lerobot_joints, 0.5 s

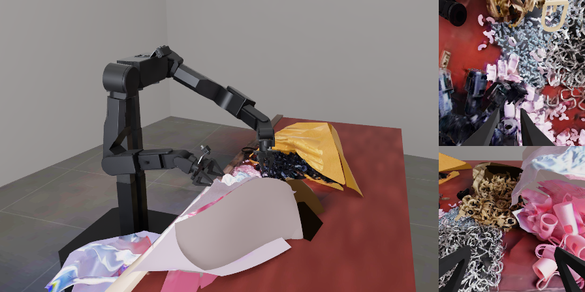R joints 5 4 -2 -106 -4 -1 33, 437 -238 98, 92 -3 -38, -3 -100 0, 100. L joints 62 -7 -76 39 54 -33 -57, 572 20 48, 11 -24 -96, -92 -40 -1, 24. Camera 990 -1728 819, -32 88 -34, 94 34 0
{"right_j1.pos": 5.0, "right_j2.pos": 4.5, "right_j3.pos": -2.0, "right_j4.pos": -105.7, "right_j5.pos": -4.2, "right_j6.pos": -1.2, "right_j7.pos": 33.2, "right_grip.pos": 100, "left_j1.pos": 62.2, "left_j2.pos": -6.9, "left_j3.pos": -75.8, "left_j4.pos": 39.5, "left_j5.pos": 54.1, "left_j6.pos": -32.5, "left_j7.pos": -56.8, "left_grip.pos": 24}

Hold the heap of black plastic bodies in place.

{"right_j1.pos": 5.0, "right_j2.pos": 4.5, "right_j3.pos": -2.0, "right_j4.pos": -105.7, "right_j5.pos": -4.2, "right_j6.pos": -1.2, "right_j7.pos": 33.2, "right_grip.pos": 99, "left_j1.pos": 61.8, "left_j2.pos": -6.0, "left_j3.pos": -76.1, "left_j4.pos": 37.1, "left_j5.pos": 53.8, "left_j6.pos": -33.5, "left_j7.pos": -55.8, "left_grip.pos": 25}
